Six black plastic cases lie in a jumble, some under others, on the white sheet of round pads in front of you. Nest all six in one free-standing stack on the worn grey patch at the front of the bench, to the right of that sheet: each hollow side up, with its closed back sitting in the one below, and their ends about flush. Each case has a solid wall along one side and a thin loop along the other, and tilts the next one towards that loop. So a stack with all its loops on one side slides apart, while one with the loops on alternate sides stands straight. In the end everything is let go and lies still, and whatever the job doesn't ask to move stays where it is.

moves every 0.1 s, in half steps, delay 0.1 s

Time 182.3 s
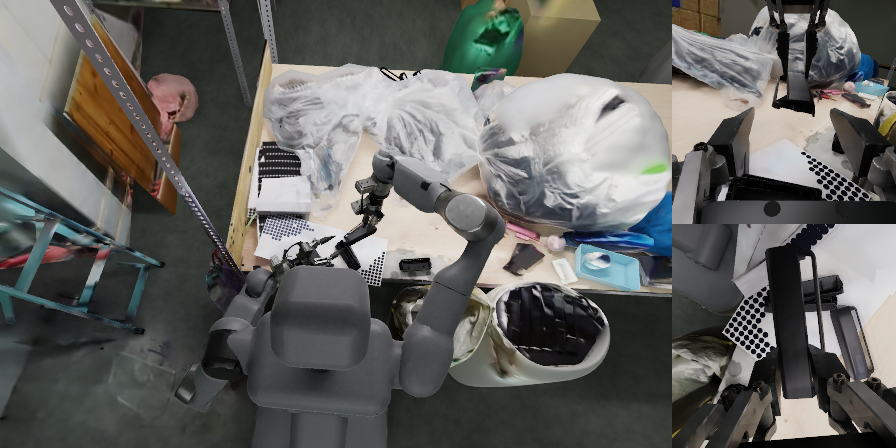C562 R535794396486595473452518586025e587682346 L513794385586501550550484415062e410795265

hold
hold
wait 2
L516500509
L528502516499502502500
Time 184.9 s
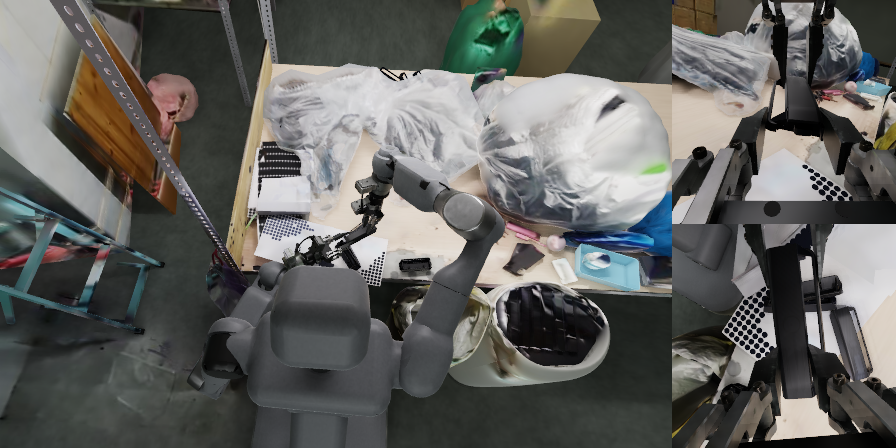C562 R535794396487595473451518586025e586681346 L523794391587502549549484414040e415799274

L500500500500500500493
hold
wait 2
R500500500500500500514
R500500500500500500508
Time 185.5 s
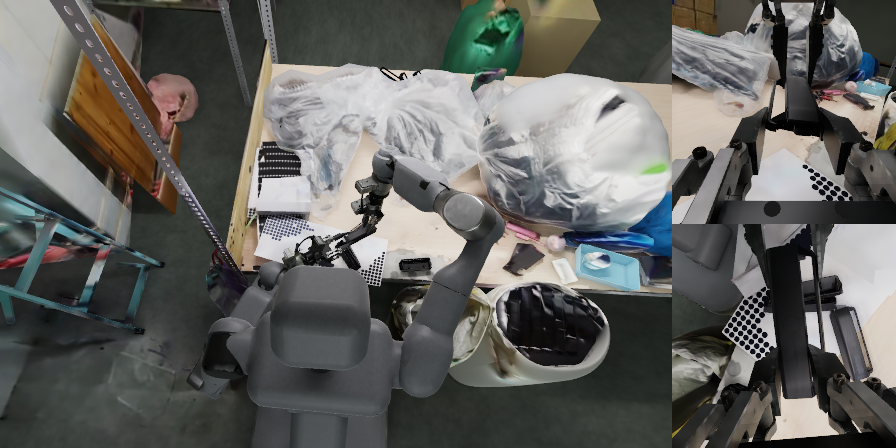C562 R535793396487595473451518586025e586681346 L523794391587502549549484414040e415799274

R500500500500500500505
hold
hold
hold
R502482504500500500529
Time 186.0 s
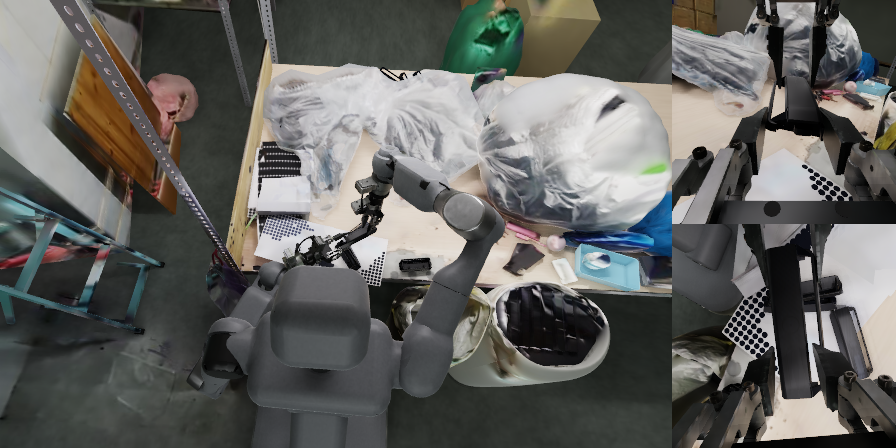C562 R535793396487595473451518586032e586681346 L523794391587502549549484414040e415799274

R504466508500500500529
R502464514503500500521
R499470512508500506507 L500500500528500516490
R497474508511500508500 L500500500549500528490
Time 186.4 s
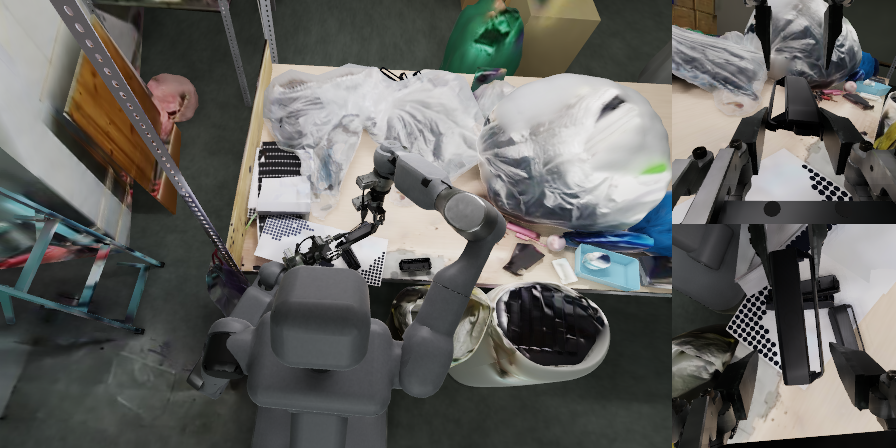C562 R536789397486596474451517586060e587679345 L523794391587502549549489414040e414799274

R502476504511500508500e517470473 L502500497547502527490
R499482502508498509500e509472477 L502496497536502522490
R501488496508500506500 L501498498538502523490
R496492492508500506500 L502496497547502524490
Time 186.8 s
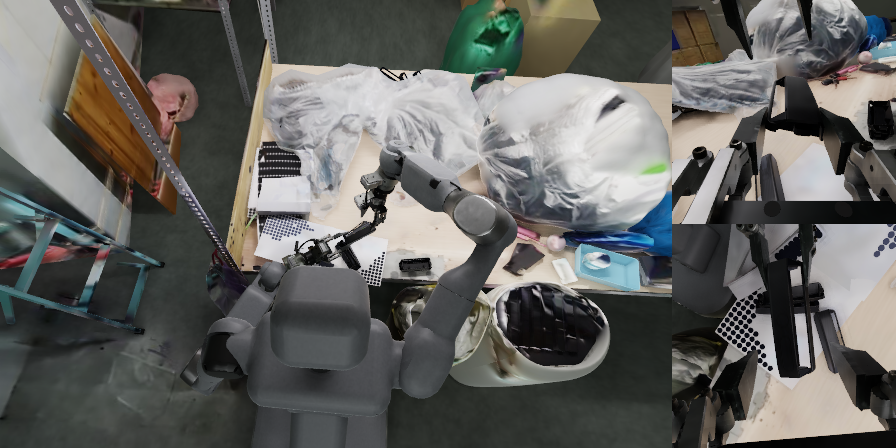C562 R535784399480596481450507586061e590674341 L523795391587503550547526416040e410797276

R493492490508500506500 L504498498548502526490
R493492492508500506500 L504500498544500525490
R496494495 L500500500563500536490
L502500497583502549490
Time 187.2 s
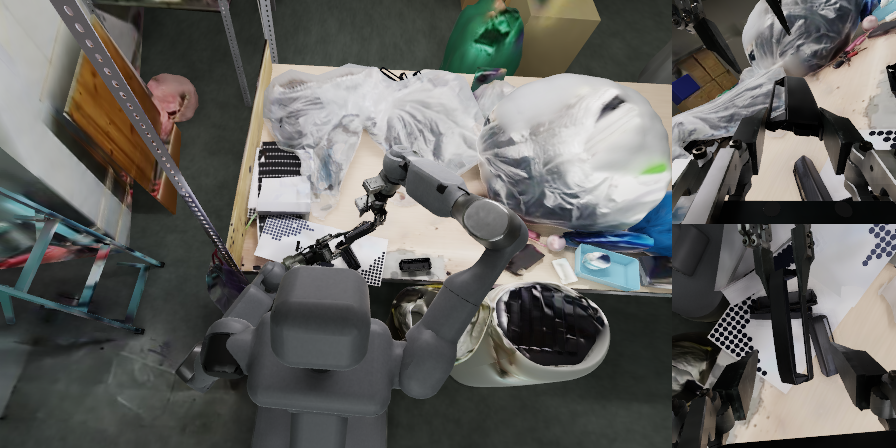C562 R534783397477596486450500587061e593672337 L523795391586502550537564433040e407795278

L502496497589504551490
L504496495589504551490
L502498497589502551490
L504498495589502551490
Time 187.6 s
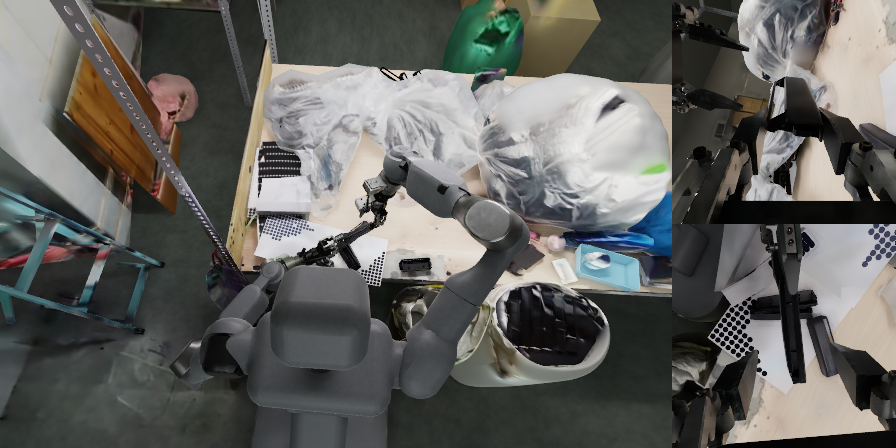C562 R534783397476596486450500587061e594672337 L522795391586502551503600491040e402793281

L502498497589502551490
L505498496591504552490
L505498496591504552490
L502500497589502551490
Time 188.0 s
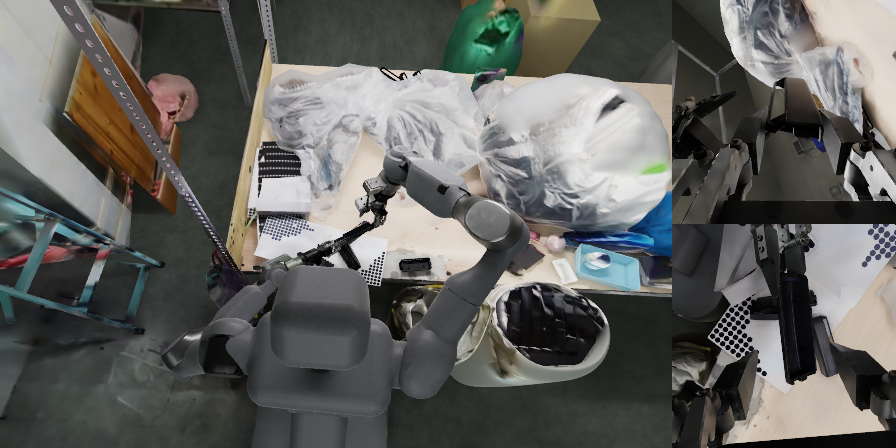C562 R534783397476596486450500587061e594672337 L523794391586501551466576555040e396789286

L502502497589502551490
L502502497591504552490
L500502500550502530490
Re493492500 L500502500510500507490
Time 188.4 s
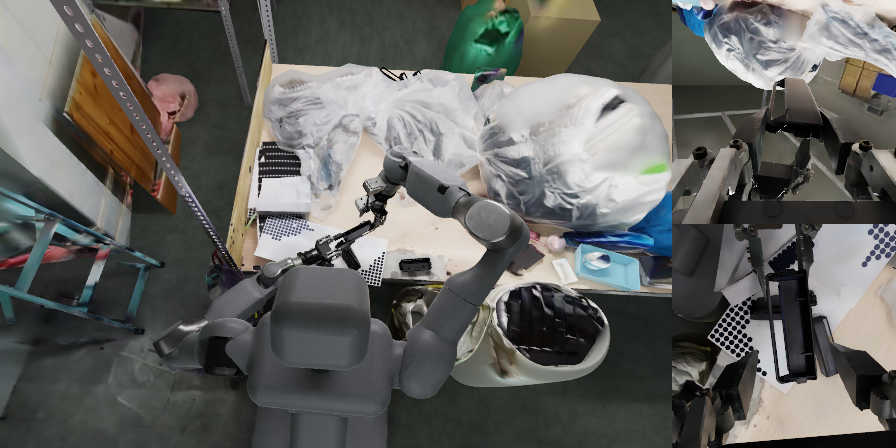C562 R534783397476596486450500587061e594672337 L523794391587501550450515586040e390785292

Re493492500
hold
hold
hold
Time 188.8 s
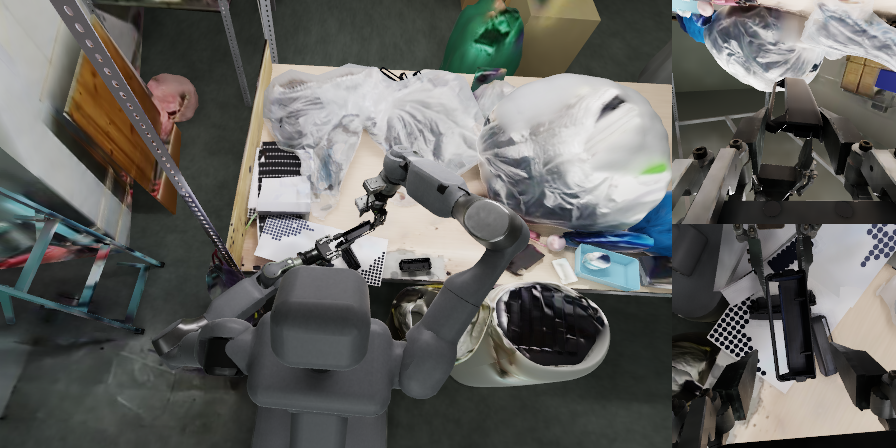C562 R534783397476596487450500587061e593672337 L523794391587501550450512586040e390784293

R494522495
R489536494499500502500
R490540490
R495534494
R496520495
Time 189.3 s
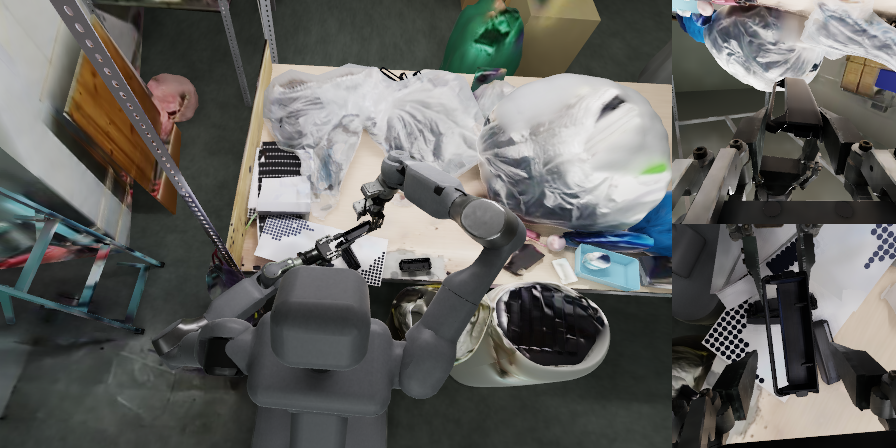C562 R532788397475596486450499587061e593673338 L523794391587501550450512586040e390784293

R498516496
R497516498e505514506
R497518498e505516506
R494516495
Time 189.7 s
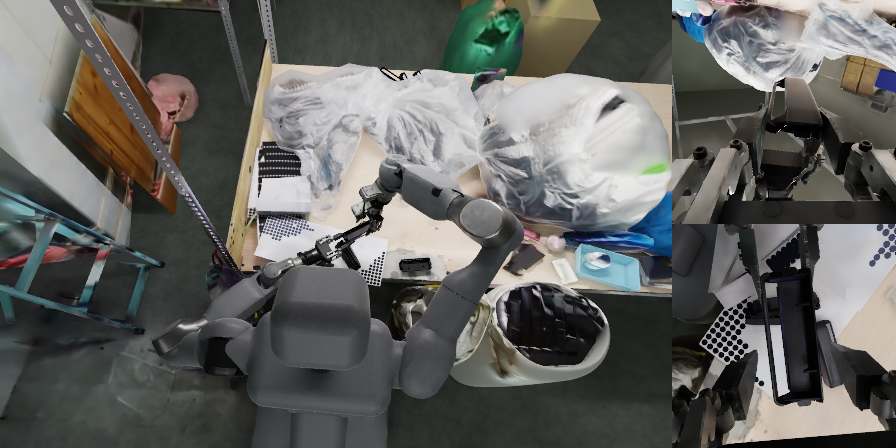C562 R531792396476596486450500587061e593675340 L523794391587501550450512586040e390784293

R494514498
R497516498
R497512498
R498506499499500502493
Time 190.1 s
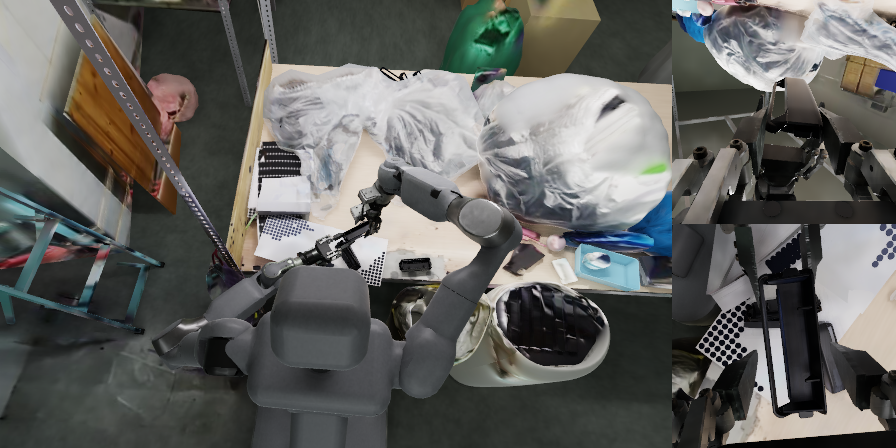C562 R530794396476596486450500587061e593677340 L523794391587501550450512586040e390784293

R500502500499500502493
R499500502500500500486
R499500502500500500486
R500500503500500500486
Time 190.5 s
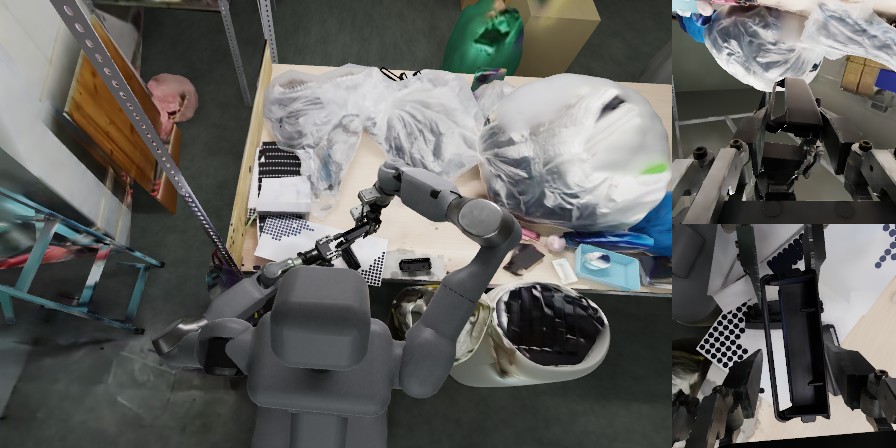C562 R530795395475596486450500587050e593677341 L523794391587501550450512586040e390784293

R500500503500500500486
R500500500500500500486
R500500500500500500493
R500500500500500500493
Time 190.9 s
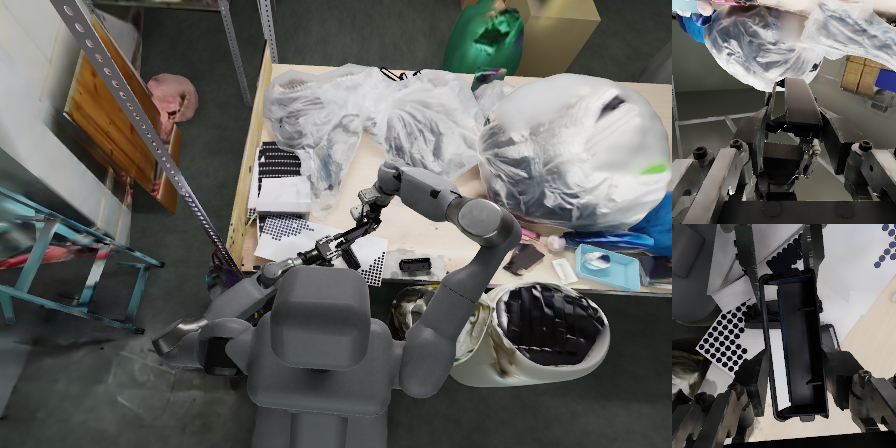C562 R530795395475596486450500587042e593677341 L523794391587501550450512586040e390784293

R500500500500500500493
hold
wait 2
L500500500500500500523
L500500500500500500523
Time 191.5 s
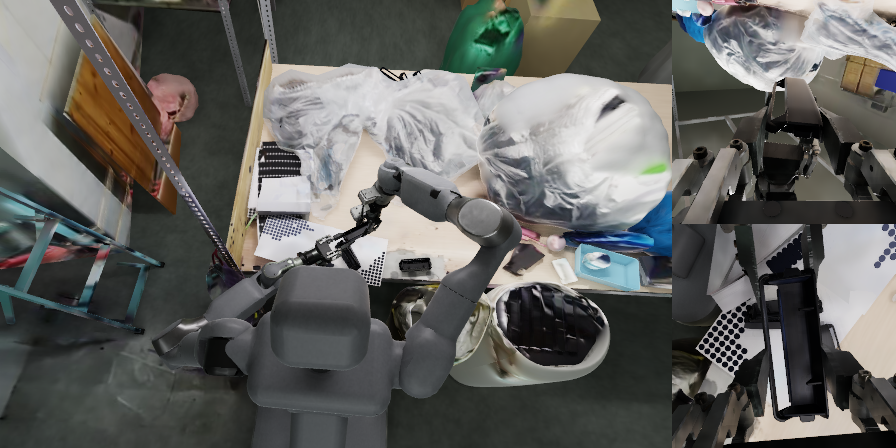C562 R530795395475596486450500587042e593677341 L523794391587501550450512586042e390784293

L500500500500500500518
L500500500500500500506
hold
hold
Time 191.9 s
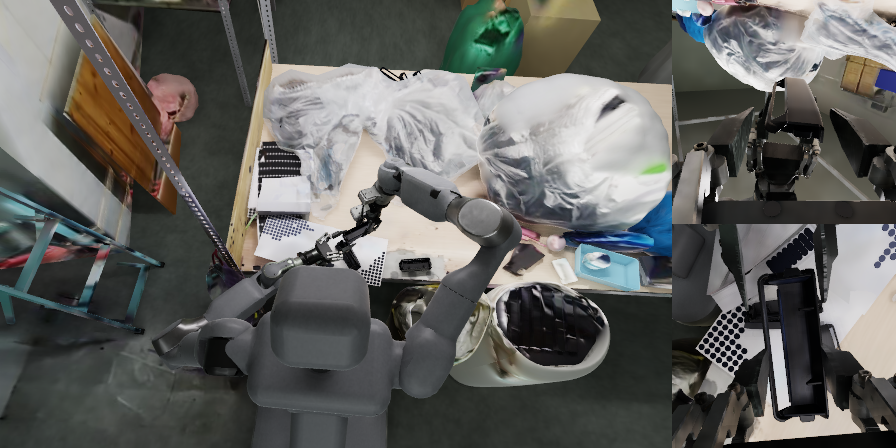C562 R530795395475596486450500587042e593677341 L523794391587501550450512586062e389784292

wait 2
R523500512500504500490 L475500487500492500500
R547502524500506500490 L447500474500484500500
R543504522 L459500472500488500500
R548516506501510498490 L460496473501492498500
R560524497503514500490 L449494472501490498500
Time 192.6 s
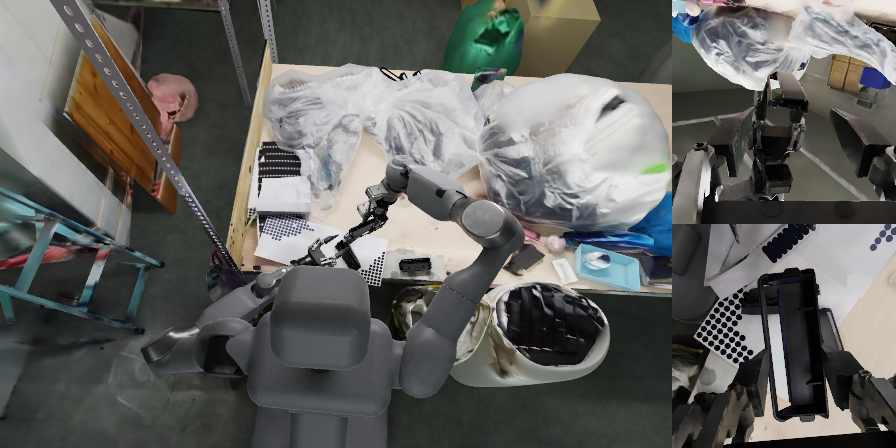C562 R537795399475596487453500588042e596679340 L515794386582501557443512582062e384779286

R574530490501516498490e557522470 L438500466500488500500
R549518491500510500490e540520480 L463496475500492500500
R539522484499510502490 L460498483498492499500
R549528481502512501490 L443496486501488498500
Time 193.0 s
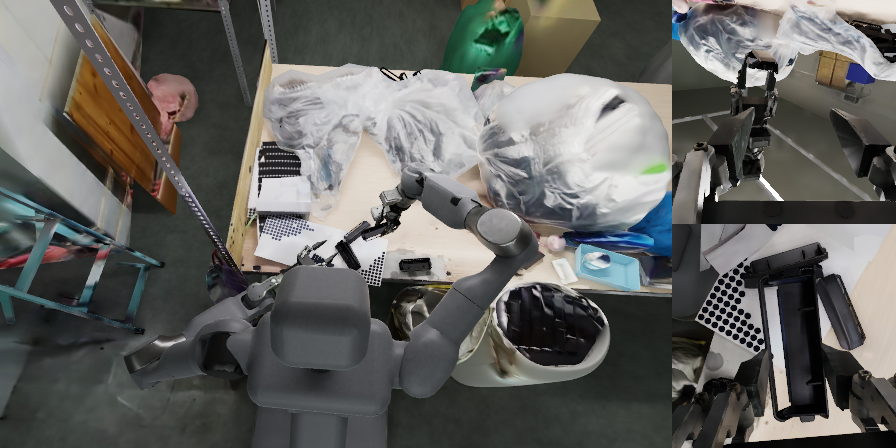C562 R548800398474596490461499592042e604681335 L505794381578500563438512577062e377772279

R567536477501516498490 L433502483500486500500
R546524482500510500490 L458500486500492500500
R545522483500510500490e537520473 L458500496500492500500
R555526483503514500490e543524465 L442498504500488500500
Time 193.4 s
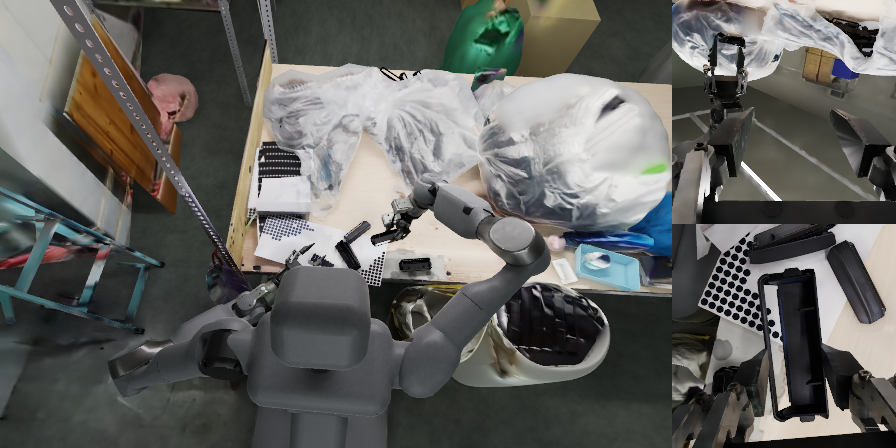C562 R558805395474596493469498595042e611684330 L494794379573500568432512573062e372763274

R561534478502516501490 L430502503500488500500
R541524481500510500490 L454500501500492500500
R547522487500510500490 L456502510499492502500e493482480
R554524490501512498490 L448500514498488499500e495482476
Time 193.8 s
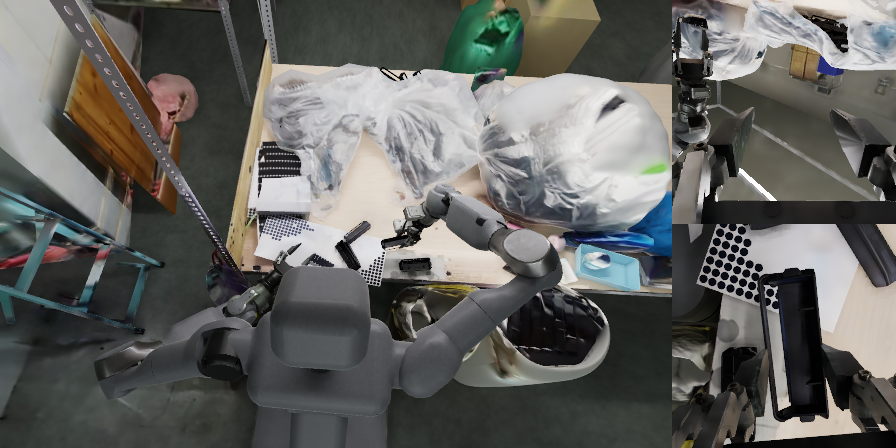C562 R568810392473596497477497597042e618687324 L483794380568500573427512568062e368756273

R560528490501514498490 L445500514501488498500
R549522491500512500490e529524471 L454502511500492500500
R540516492500510500490e525524476 L462504512499492502500
R532514497502508501490 L468502509500492500500e505500476
